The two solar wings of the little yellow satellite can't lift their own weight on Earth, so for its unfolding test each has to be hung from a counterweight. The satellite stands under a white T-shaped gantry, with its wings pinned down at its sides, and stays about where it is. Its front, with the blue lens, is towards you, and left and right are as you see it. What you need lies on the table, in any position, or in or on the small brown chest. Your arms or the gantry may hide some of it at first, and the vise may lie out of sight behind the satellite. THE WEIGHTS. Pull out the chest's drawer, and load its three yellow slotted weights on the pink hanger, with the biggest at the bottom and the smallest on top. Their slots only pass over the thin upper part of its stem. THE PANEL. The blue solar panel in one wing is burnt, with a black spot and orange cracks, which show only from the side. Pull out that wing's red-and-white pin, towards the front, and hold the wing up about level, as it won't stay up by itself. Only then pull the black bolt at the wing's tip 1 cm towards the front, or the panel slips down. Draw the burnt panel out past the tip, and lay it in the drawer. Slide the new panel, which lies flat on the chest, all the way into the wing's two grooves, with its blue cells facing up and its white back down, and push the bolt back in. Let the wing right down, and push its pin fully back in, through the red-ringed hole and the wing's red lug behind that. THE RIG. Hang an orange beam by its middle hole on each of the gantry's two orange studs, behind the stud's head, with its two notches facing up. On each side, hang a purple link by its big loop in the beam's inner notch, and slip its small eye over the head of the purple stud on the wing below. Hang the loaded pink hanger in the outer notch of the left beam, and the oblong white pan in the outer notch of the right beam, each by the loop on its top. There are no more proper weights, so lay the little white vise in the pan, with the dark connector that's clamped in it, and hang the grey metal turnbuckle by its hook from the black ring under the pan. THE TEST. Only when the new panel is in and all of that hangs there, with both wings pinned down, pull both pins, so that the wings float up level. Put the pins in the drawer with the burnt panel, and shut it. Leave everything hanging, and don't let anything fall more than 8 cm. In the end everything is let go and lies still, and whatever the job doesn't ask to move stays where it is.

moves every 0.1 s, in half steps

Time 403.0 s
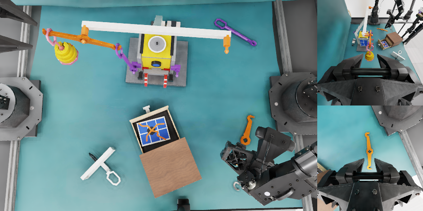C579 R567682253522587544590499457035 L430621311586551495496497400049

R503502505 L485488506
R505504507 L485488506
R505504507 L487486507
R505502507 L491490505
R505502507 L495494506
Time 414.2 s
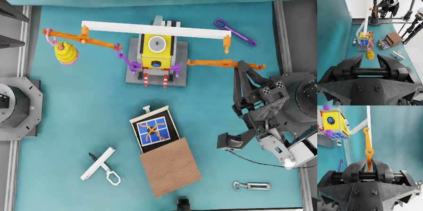C579 R543625296456498590507400502016 L428619311586551496497498400049

R503490522
R502492520
R500492513
R499494507
R500494503
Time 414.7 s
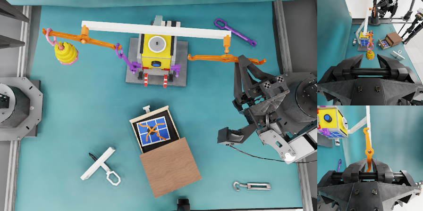C579 R543625299456498590507400501016 L428619311586551496497498400049

R500494503
R500494503
R500494503
R500492503
R500494503
R500494503
R500492503
R500494503
R500494503
R500494503
R500494503
R500494503
R500494503
R500494503
R500494503
R500496503
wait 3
R502498507
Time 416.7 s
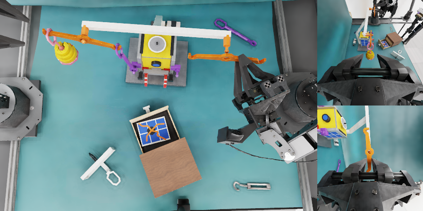C579 R543624299456497590507400500016 L428619311586551496497498400049

R503498512
R502498514
R500498513
R500500513
R498498512
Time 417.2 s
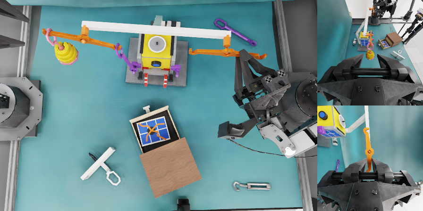C579 R544624302456496590507400500016 L428619311586551496497498400049

R500500516
R500498516
R500498516
R499498514
R498500509
